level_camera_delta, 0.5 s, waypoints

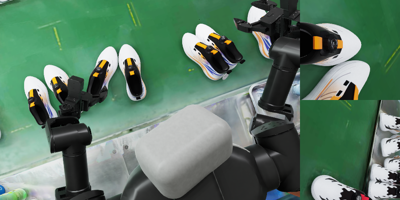R 349 892 484, -55 58 60, 75 3 66, 92. L -234 1036 238, 22 71 67, 95 0 -31, 92. Camera 1113, 0 99 15, 100 0 0

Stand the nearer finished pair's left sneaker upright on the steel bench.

L506532515500500500501
